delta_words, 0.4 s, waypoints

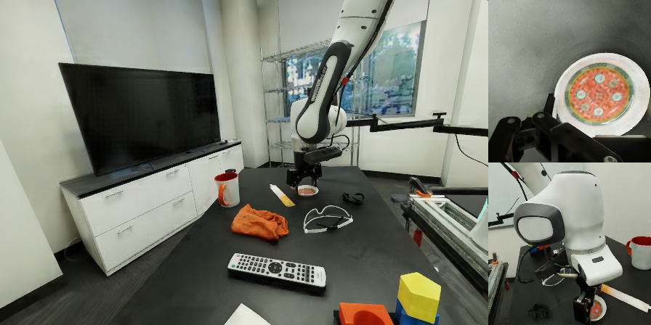R 195 353 695, -1 100 0, -90 -1 -43, 88. Camera 360, -4 28 96, 99 12 0

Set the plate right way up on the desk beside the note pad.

R right 2 away 1 tipaway 0 close 40
